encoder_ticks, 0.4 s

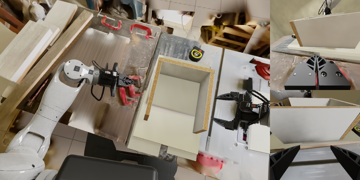R joints 8 -6 -49 -77 60 -31 64, 334 -346 67, 17 81 -55, 98 -20 1, 89. L joints 80 -62 -73 -93 -3 7 -69, 397 26 64, 14 -90 -42, -99 -10 -11, 0. Camera 107 -28 801, 33 5 -94, 15 -99 0
2143,1976,1492,1166,2733,1697,2775,89,2959,1340,1215,989,2010,2129,1259,0

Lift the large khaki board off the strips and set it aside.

2114,1932,1485,1204,2762,1659,2783,89,2912,1330,1265,1032,2009,2118,1264,0
